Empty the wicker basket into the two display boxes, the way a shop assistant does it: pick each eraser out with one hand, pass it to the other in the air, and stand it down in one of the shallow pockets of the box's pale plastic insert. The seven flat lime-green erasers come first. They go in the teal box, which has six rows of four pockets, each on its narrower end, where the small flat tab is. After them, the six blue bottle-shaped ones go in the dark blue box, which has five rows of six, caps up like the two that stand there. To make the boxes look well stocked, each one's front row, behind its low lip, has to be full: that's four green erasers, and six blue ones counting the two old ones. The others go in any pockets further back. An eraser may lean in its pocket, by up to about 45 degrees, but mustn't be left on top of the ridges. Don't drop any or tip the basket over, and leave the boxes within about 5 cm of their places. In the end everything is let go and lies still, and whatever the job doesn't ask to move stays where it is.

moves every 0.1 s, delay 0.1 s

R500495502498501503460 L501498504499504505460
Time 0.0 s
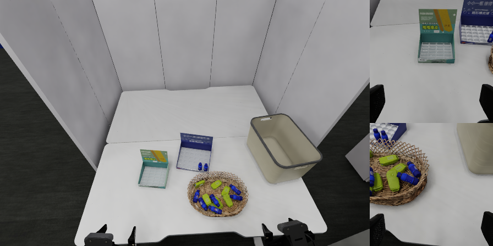C546 R583692303489559580599497515100 L439678299505548587600502493100

R499491503495503506460 L503495507499508509460
R498482509491505511464 L506491515499516517462
R497475513488507515484 L509486521499522523482
R495471521485510517494 L513483528501528529493
R495470527482513518500 L516483533502531532500
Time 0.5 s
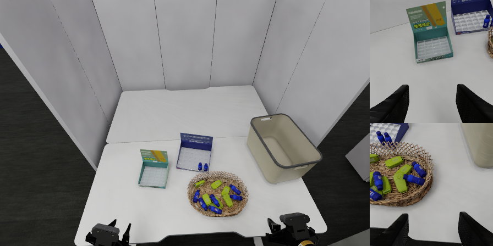C546 R582687306485566574599511510052 L441677303511554584595520475049

R493474534481514517500 L520485535503534533500
R488477538480515518500 L523487536504535533500
R483483543480516516500 L528491536505536532500
R482488547480518514500 L530494536506536531500
R480496551480519511500 L534498535507536530500
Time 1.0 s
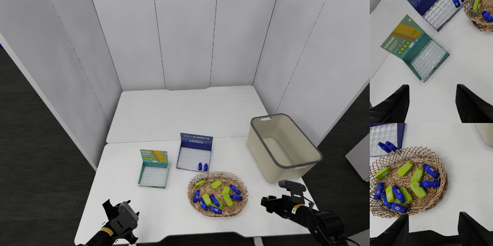C546 R577677320480580556593533486051 L450675315523562575555556437049

R477501552480519509500 L537500534507537530500
R472509553481519507500 L543504531507538528500
R469515553481519506500 L544507530508538527500
R466524551481520504500 L546511527510538526500
R463530550481520502500 L548514525510539526500
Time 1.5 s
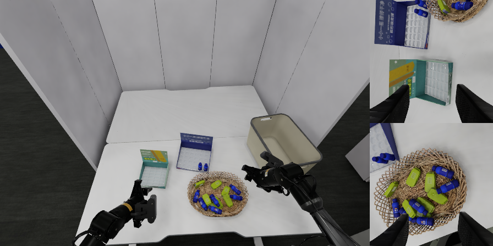C546 R565680342482592536581534453051 L465679327533570564490570429049

R460538546482520500500 L551518521511539525500
R459543543483520499500 L552520519511540524500
R459550536485520497500 L549520514511536521500
R460553531486519496500 L545520511510533518500
R469553522488516495500 L536515507508525513500
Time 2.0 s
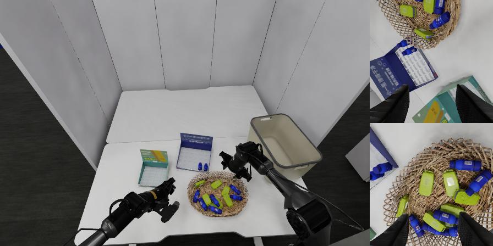C546 R547697359490598516565519426051 L483690333539577551434562457049

R477551516490512495500 L528512506507520509500
R488541509494507496500 L520507504505513505500
R495533506497504497500 L515503503504509503500
R499521504 L511500502502504501500
R501516501499501498500 L508498502
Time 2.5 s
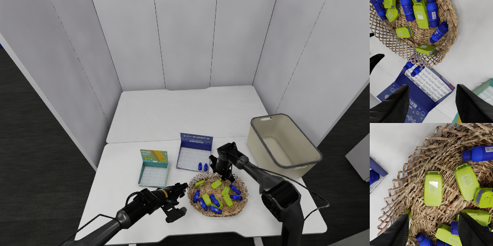C546 R539715364496600505556507417051 L491695335541579547419555478049

R502511499 L505497502
R502507499 L504497502
R502505499 L504498502
R502504499 L505497502
R502504499 L504497502
R502504499 L504497502
R502504499 L504498502
R502503499 L504498502
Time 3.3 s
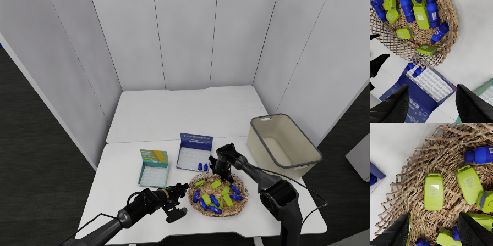C546 R539717364497600505555506417051 L491695335540578547418554480049

R501502500 L504498502
L504498502
L504498502
L504498501
L503498500
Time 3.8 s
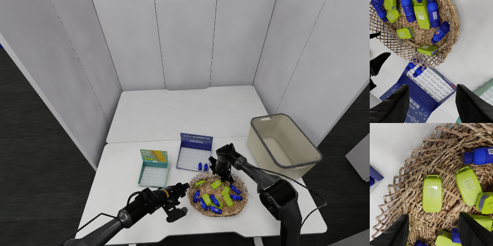C546 R539718364498600504555505417051 L491695335541578547418554480049

L502499500
hold
hold
R500510501501500500495
R500521501502501500495
R500534501503501499500
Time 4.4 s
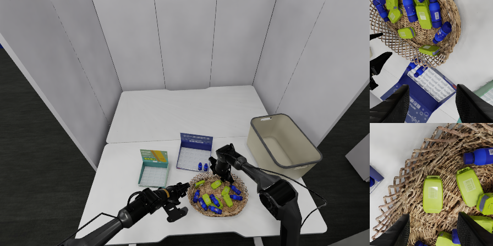C546 R539719364498600505555505417048 L492695335541578547419555480049

R500542501
R500539502
R500533502
R500524502
R500518502
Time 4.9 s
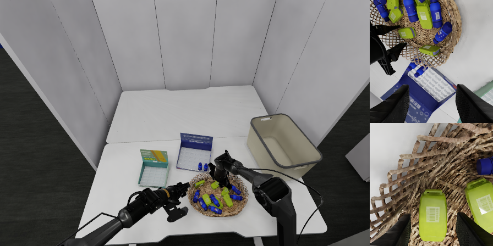C546 R539734365499600507555506417047 L492695335541578547419555480049

R501512501
R501508501
R501504500
R502503500
R502502499
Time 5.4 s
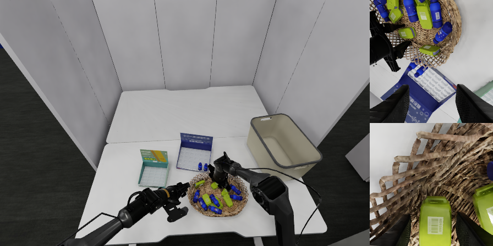C546 R539738365499600507555507417047 L492695335541578547419555480049

R502502499
R502502499
R502501499
R502501499
R502501499
R502501500
R502501500
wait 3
R501501499500501500460
R500501499500500500460
R500500500500500500467
R500500500500500500469
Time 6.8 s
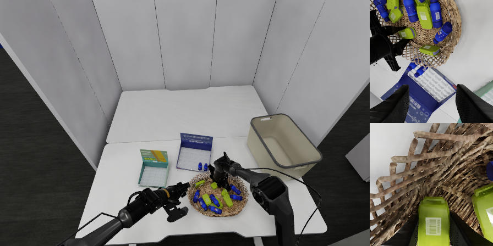C546 R539738365499600507555507416031 L492695335541578547419555480049

R500500500500500500469
R500500500500500500469
R500489498 L500499499
R500479497 L501498499
R500459495 L502496498
R499442494 L502494497
R483435488497499512490 L502493495
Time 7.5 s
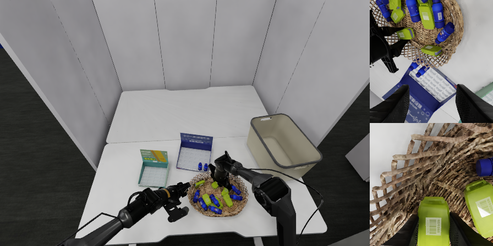C546 R540732364500600507554506416031 L493694335542577548420556480049

R468436481493497523490 L502493494
R452449473489495535490 L503495494
R444460469486494542490 L504497496
R440465469487495546490 L503501498
R438468467487495547490 L502506501
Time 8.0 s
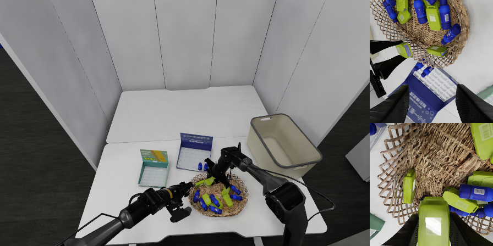C546 R526713356465593495553515417031 L496691334543577548420557481049

R443469470489497543490 L501509502
R447469475491500539490 L501508502
R460479483494501529490 L501506502
R471488489497502522490 L501505502
R483496496499501513490 L500505501
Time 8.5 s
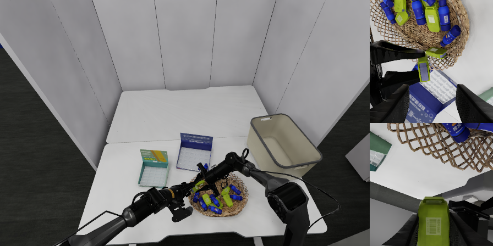C546 R507705344425563481544526414031 L497693335542578547419556480049

R490502498500501507490 L499504501
R494501500500500503490 L499503500
R495499500 L498503500
R496497500 L498503500
R496496500 L498503499
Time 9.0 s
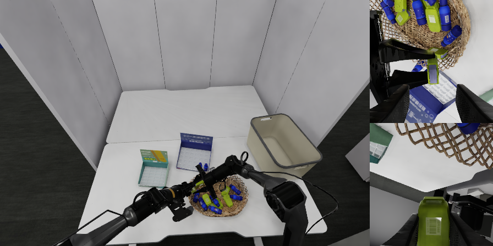C546 R504707344421558481542528414031 L497694335542578547419556480049

R496496500 L498503500
R496495500 L498503499
R496495500 L498503499
R496495500 L498503499
R496495500 L498503499
R496495500 L498503499
R497496500 L498503499
R497496500 L498502499
R498497500
R499498500
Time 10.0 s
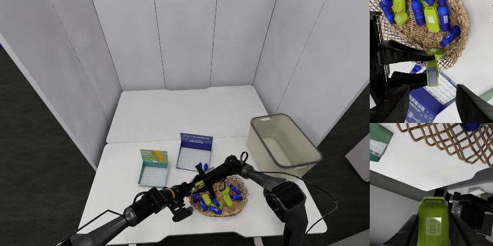C546 R504706343420557481541529414031 L497694335542578547419555480049

R499498501
R499498501
R499498501
R500498501
R499498501
R499498500
R500498500
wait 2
L504508506498498499500
L509515511496495499500
L512521514496495499500
L514520516497495498500
L513513514500498498500
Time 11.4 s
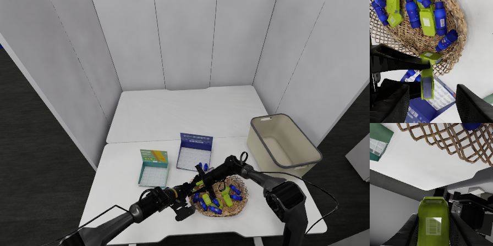C546 R504706343420557481541529414031 L499700337539580545420554474049

L511509513
L508504510
L506502508
L505499506
L504498505
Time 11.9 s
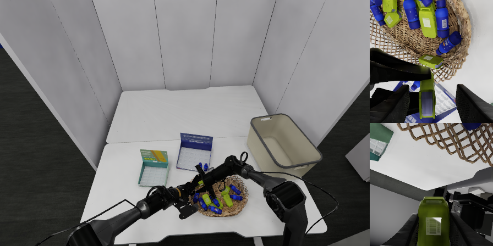C546 R503706343420557481541529414031 L501705340539580545420554474049

L503497505
L503497504
L503497504
L503497504
L503497504
L503497504
L503497504
L502498502
hold
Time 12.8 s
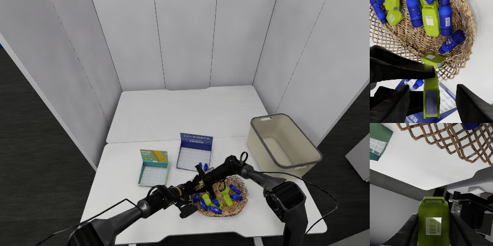C546 R503706343420557481542529414031 L502704341540580546420555474049

hold
hold
L500500500500500500460
L501500500500500500460
L500500500500500500466
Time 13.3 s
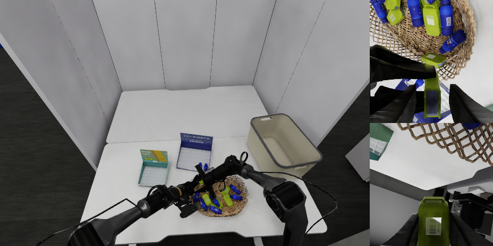C546 R503706343420557481542529414031 L502704341540579546421555474025

L501500500500500500485
L500500500500500500487
L500500500500500500487
L500500500500500500487
R500500500500501500517
R500500500500501500517
R500500501500500500515
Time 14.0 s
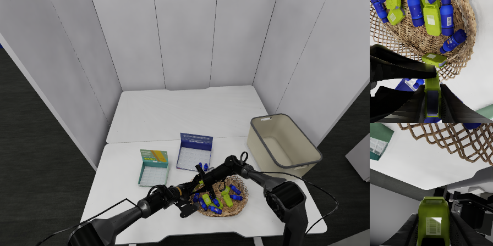C546 R503706343420557481541529414039 L502704341540579546421555474014

hold
R500502500
R500503500
R500503500
R508498502 L496492495
R516493503 L492483490
R527493512500500493500 L472482495496493502490
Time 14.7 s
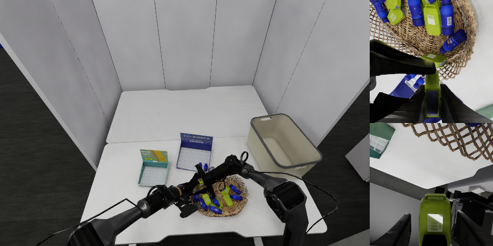C546 R504705343419556481541530414047 L502703341540579546421555474014

R536496521500500485500 L454484501492486504490
R537509531501501473500 L438497513487477505490
R534522536502503465500 L430506521483471505490
R531532538503506460500 L427513525481467504490
R530536538504509458500 L428516526479466503490
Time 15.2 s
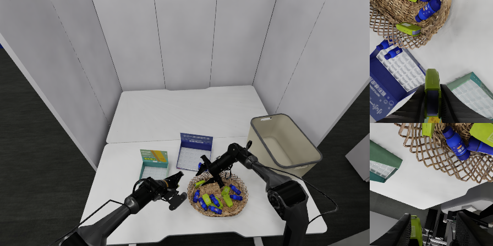C546 R515704355436576484547522415047 L481700346524586545429547448014

R524537532505510463483 L429519526478466502490
R520536528506510468483 L429519526478466501490
R512535517504507479490 L430520525479467499490
R504532510502504488500 L431520525479467497490
R500525505501502495500 L442523521482473496490
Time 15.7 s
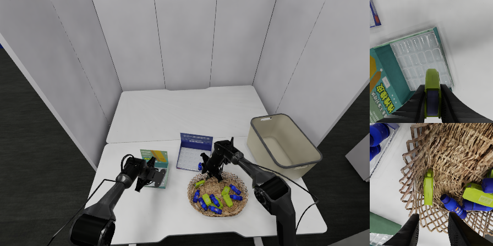C546 R522715365472596494545507411031 L452707361504596528463527411014

R499520504501502497500 L452526517485478496490
R500514502 L473528507490487497490
R501512501 L489528502494493498490
R502510500 L500521499497497498490
R502510500 L502516498
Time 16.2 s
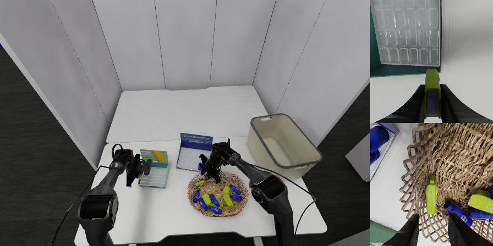C546 R521719366473596495544508411031 L436717367501599514486514402014

R502510501 L503510497
R503510501 L503506496
R503509501 L503504495
R503509501 L503503495
R503509501 L503503495
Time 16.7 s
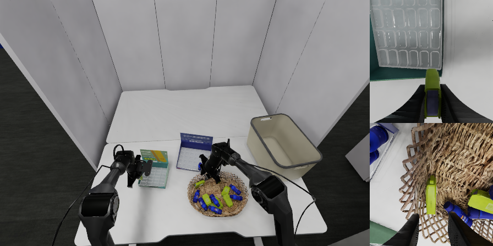C546 R521719366473596495544507411031 L436719368501599515487515402014

R503509501 L503503495
R503509501 L503503495
R503509501 L503503495
R502508500 L502502495
R501505499 L501502496
R500502499 L501500498
hold
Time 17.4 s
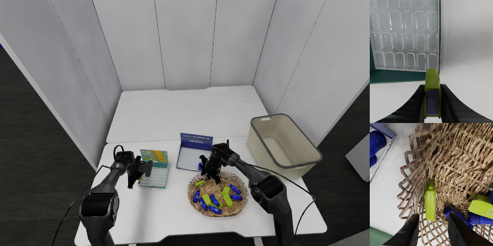C546 R522721366475597495544507410031 L437720367502599513488513402014

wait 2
R498509500 L501506503
R496518500 L501512508502499500490
R493528499 L501522508
R491534499 L500529507
R492528499 L500528503
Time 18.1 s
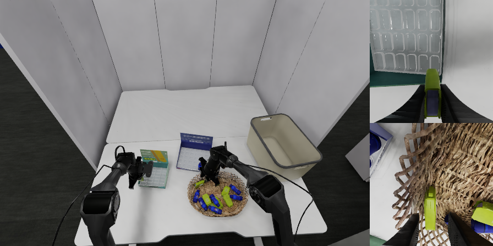C546 R521727366476597495544506410031 L437724368502599514489514402014

R493520499 L501525502
R495511500 L501518501
R495506500 L501514501
R496504499 L501511501
R496504498 L500509500
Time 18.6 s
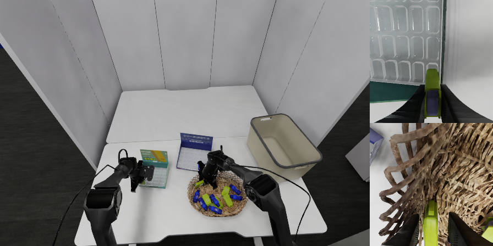C546 R519734366477597496543507410031 L436733369502599515489515402014

R496505498 L501506500
R496506499 L501504500
R496507499 L501503500
R495507498 L501502500
R496505498
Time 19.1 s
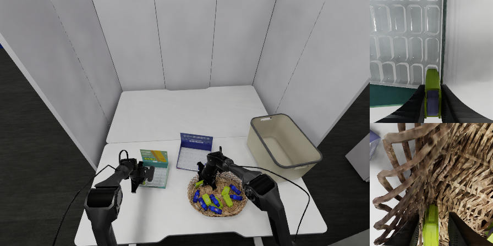C546 R519737366477597496543507410031 L436735369502599515489515402014

R496504498 L501502500
R497502499 L501502500
R497501499 L501502500
R497500499
R497500499
R497500499
R498500499
R498500499
R498499499
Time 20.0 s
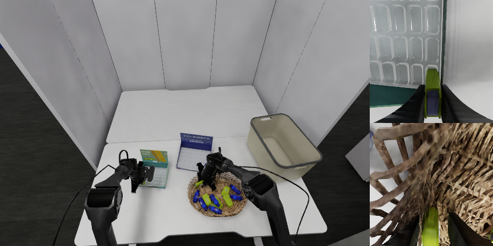C546 R518738365476597496544507410031 L436735369502599515489515402014

hold
hold
R499500500500500501469 L500501500500500500514
R498500500500500501469 L500501500500500500513
R499500499500500501483 L500501500500500500510
R499500499500500501487 L500498500
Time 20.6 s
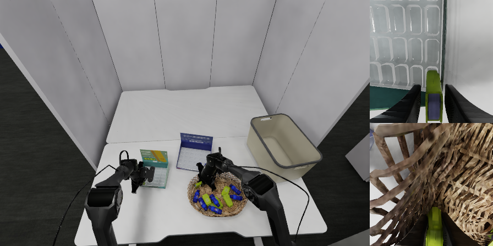C546 R518738365476597496544507410014 L437736369502599515489515402026

R500500499500500501487 L500496500
R500500499500500500487 L500496500
R502489499 L499486499
R505479498 L499476498
R507458498 L500458495
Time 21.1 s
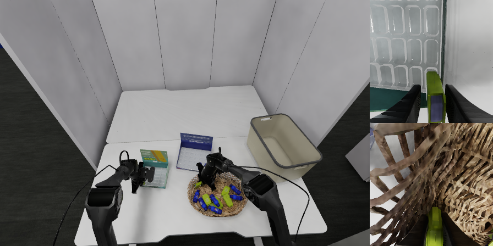C546 R518737365475597496544507410014 L437736368502599515489515402026

R509441498 L501443494500500499500
R504435496499499513490 L520438488504498494500
R499436493497498525490 L538441482508497490500
R492448490498499537490 L555449477510496485500
R487459485498500543490 L562458474510496482500
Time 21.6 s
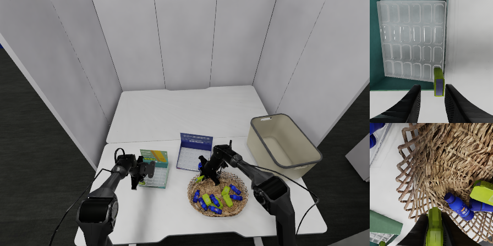C546 R518717363461592494543512411014 L444716366508597522491523403026

R482465484503505544490 L564462474510496480500
R480465488508510544490 L565462477511496479500
R482466493511513537490 L565461478511496478500
R485467496513514530490 L565460478510496478500
R490478499512512520490 L565460478508497477522
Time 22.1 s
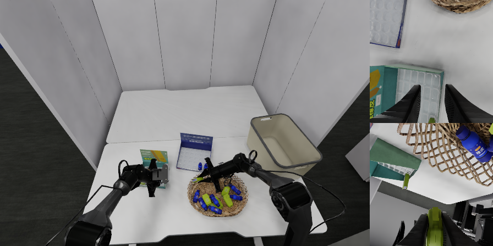C546 R512706355418557501522533408014 L471703355532588535502536407026

R494489501510509513490 L565459478506498477522
R497497503506505507490 L559464481504498478512
R498501502504502503490 L553468484502498480500
R499499502 L540481492501498486500
L530490498500499490500
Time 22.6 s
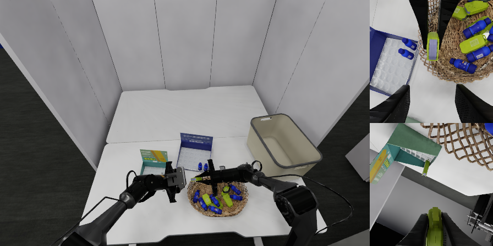C546 R510704355412545514508544411014 L496691348553574541513541410048

L518496503500499494500
L511500505500499497500
L506498504
L504496503
L502494502
